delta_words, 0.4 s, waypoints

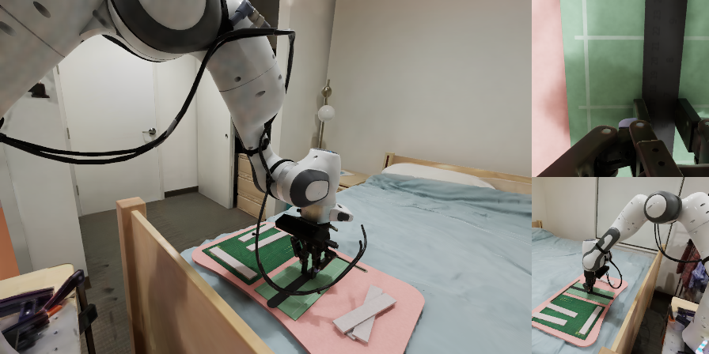R 150 419 571, 0 100 0, -73 0 68, 26. Camera 458, 2 26 97, 100 -7 0

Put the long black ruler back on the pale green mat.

R right 2 away 1 tipaway 0 close 26
